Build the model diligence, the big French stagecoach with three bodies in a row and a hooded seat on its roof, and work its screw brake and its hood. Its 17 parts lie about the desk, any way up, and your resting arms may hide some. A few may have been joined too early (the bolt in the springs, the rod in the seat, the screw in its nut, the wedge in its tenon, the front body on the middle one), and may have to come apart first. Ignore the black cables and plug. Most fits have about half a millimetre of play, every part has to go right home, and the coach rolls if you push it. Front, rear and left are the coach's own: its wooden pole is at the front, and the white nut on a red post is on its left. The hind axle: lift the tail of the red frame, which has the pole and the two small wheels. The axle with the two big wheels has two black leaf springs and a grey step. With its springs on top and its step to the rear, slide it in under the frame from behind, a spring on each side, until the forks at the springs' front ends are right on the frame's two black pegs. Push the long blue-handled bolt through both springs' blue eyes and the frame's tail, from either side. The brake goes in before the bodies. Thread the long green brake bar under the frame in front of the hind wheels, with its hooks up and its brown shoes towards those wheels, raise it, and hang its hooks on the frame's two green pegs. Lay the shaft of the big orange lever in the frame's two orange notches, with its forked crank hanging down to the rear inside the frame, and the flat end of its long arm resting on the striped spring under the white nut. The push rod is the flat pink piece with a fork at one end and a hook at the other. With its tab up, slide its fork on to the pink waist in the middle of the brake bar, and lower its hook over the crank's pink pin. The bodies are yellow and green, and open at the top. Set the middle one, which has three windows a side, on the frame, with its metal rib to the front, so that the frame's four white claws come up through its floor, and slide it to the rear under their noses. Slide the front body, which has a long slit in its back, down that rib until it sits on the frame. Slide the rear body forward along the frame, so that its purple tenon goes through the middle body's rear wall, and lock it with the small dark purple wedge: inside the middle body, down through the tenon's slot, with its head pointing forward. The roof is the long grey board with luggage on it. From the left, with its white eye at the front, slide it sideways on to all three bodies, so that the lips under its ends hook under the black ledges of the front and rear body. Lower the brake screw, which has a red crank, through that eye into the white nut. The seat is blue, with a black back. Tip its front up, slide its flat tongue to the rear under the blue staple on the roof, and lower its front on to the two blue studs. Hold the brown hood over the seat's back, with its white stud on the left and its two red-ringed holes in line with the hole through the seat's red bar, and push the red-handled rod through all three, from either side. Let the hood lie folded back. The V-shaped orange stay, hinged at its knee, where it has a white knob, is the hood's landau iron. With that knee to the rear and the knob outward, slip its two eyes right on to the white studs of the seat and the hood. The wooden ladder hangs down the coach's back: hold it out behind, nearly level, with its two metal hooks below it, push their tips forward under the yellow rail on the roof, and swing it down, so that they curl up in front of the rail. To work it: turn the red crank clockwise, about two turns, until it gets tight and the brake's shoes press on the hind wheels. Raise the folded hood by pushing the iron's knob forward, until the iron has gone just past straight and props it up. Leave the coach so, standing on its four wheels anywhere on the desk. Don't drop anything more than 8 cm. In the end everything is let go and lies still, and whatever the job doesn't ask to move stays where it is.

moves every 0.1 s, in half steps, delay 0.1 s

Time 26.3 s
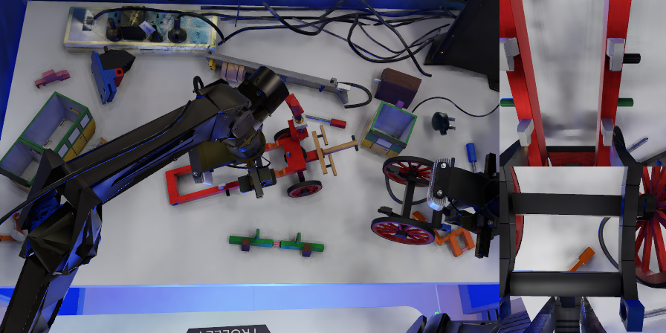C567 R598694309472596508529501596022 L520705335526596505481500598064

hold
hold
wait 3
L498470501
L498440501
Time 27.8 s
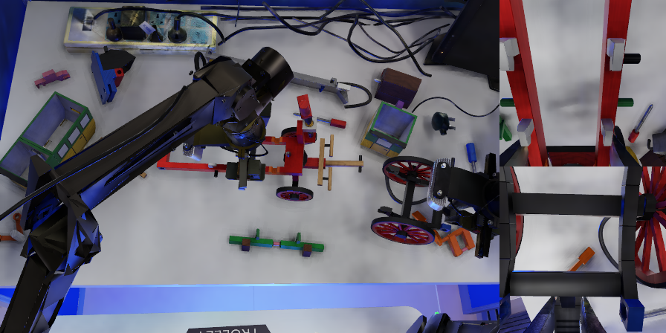C567 R598694309472596508529501596022 L517694335521598504518492598064

L499476504513550502490
L499478504513550502490
L499478504513548502490
L499478504513548502490
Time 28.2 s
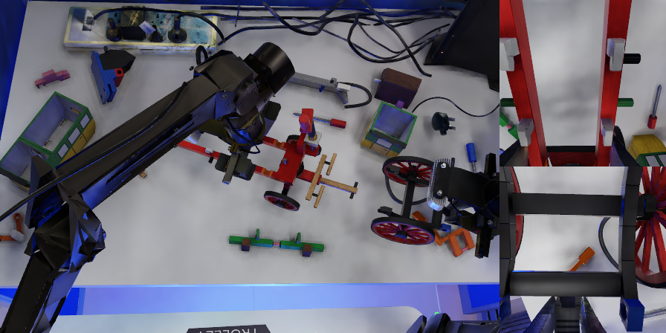C567 R598694309472596508529501596022 L516692336519598504545488589064

L499478503511548503490
L499480503511550501490
R477516507499500503490 L499482503511548501490
R454534513499500504490 L499482504511548501490
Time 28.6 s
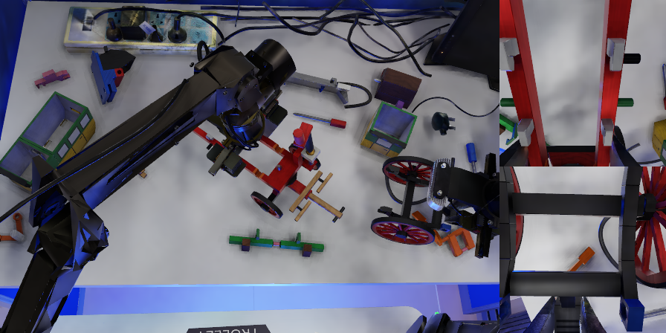C567 R596694310472596507528501596022 L515691336517598503567486573064

R459530511 L501482504508534500490
R461530515504504505490 L501482502508534500490
R452536519504504505490 L499482503509538501490
R461528515504502505490 L499482504508532500490
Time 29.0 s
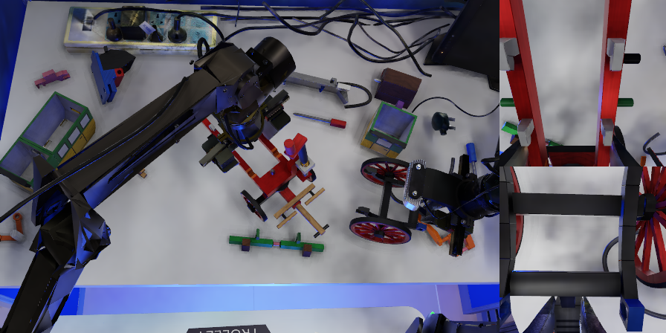C567 R588700311469595507527502596022 L515690336516599503579485559064

R462530518504504505490 L499482504508534500490
R452538519502504506490 L499482503509538501490
R459530515501504504490 L501484502506532500490
R485512511 L501484502506534500490
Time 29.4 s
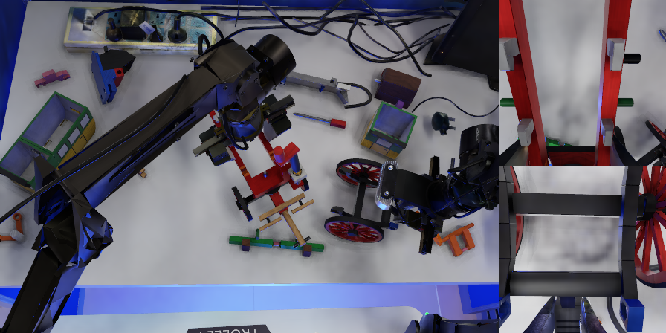C567 R578707314466594507526503596022 L514690336514599503590485541064

R500502506 L499484503509542501490
L499482503509548501490
L497484503509550501490
L496484501509550501490
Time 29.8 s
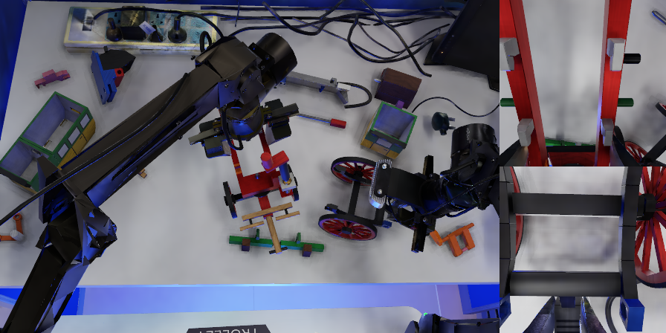C567 R578707314466594508527502596022 L514689337513599503598487517064

L496484501509550503490
L497484503509550501490
L496486501507550502490
L496486499507550502490
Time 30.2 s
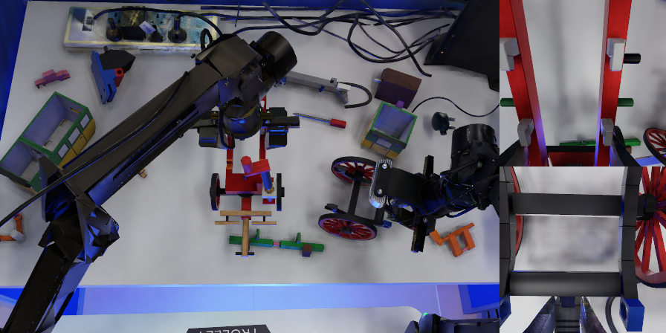C567 R578708314466594508528502596022 L513689337511599503599489489064

L496486501507550502490
L496486501507550502490
L496486501507548502490
L494486502507548502490
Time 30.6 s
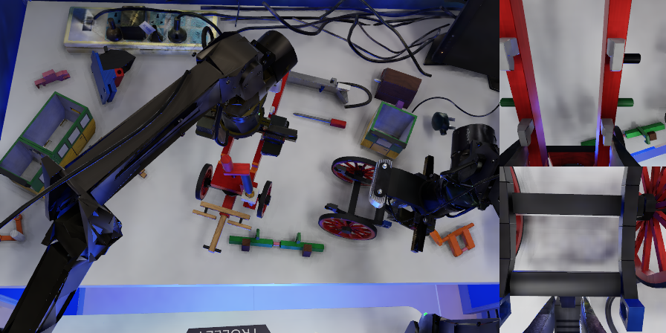C567 R578708314466594508528502596022 L512689337509600502592492462064

L494486502507550502490
L496488501507550502490
L496490501505550503490
L496490501505550503490
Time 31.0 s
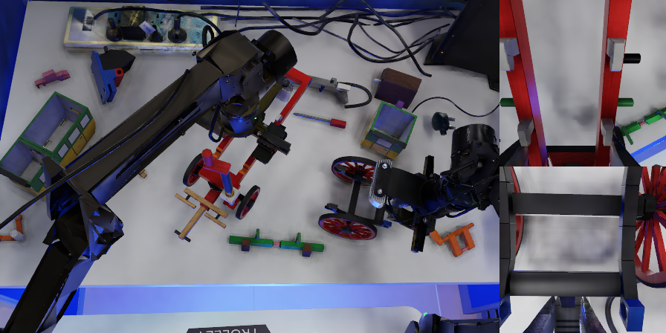C567 R578708314466594508528502596022 L511689337508600502578495438064

L494488500505550503490
L494488500505550503490
L494488500505550503490
L494490500505550503490
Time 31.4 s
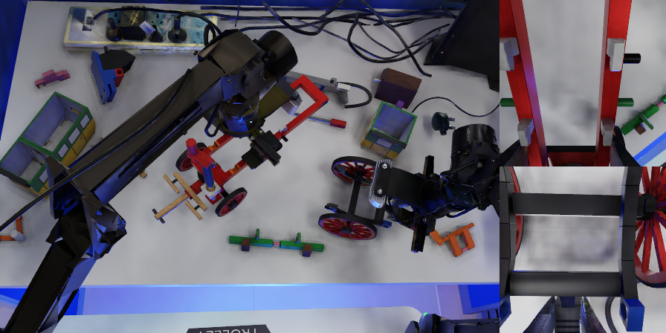C567 R578708314466594508528502596022 L510689337506600502558498419064

L494492500505550503490
L494492500503550503490
L494492500503550503490
L494492500503550503490
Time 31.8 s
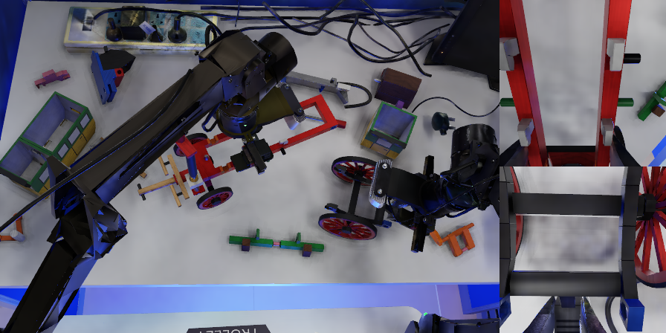C567 R578708314466594508528502596022 L509690337504600501533500406064

L492492500503550503490
L492494500503550503490
L492496500501550504490
L492498500501550502490
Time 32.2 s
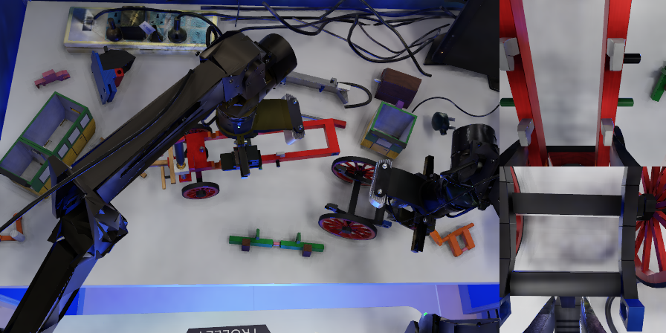C567 R578708314466594508528502596022 L508690337502600501505501400064

L492498500503550501490
L494508500503548501490
L497506503504546501490
L499494504504532499490
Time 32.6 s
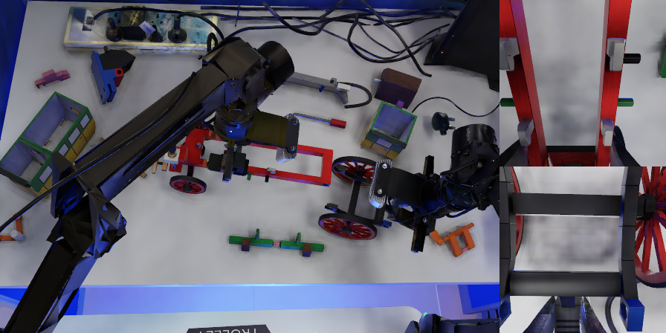C567 R578708314466594508528502596022 L507695336499600499479499402064

L501494504503516497490
L501496502503508497490
L501500502503506497490
L501494504503506497490
